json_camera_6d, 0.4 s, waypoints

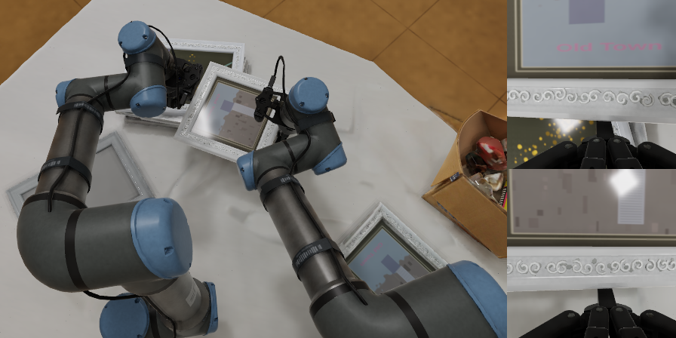R 80 -106 1087, -11 14 98, 35 -92 17, 1. L -186 -203 1119, 21 24 95, -35 92 -16, 1. Camera 1148, 0 -31 -95
{"right": {"position": [0.080, -0.106, 1.087], "rotation": [-0.931, -0.360, -0.057, 0.346, -0.923, 0.167], "gripper": 0.001}, "left": {"position": [-0.186, -0.203, 1.119], "rotation": [0.912, 0.299, -0.281, -0.352, 0.923, -0.159], "gripper": 0.001}}

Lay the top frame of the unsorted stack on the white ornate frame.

{"right": {"position": [0.094, -0.088, 1.081], "rotation": [-0.923, -0.379, -0.066, 0.366, -0.918, 0.155], "gripper": 0.000}, "left": {"position": [-0.160, -0.186, 1.115], "rotation": [0.902, 0.315, -0.296, -0.371, 0.916, -0.156], "gripper": 0.000}}
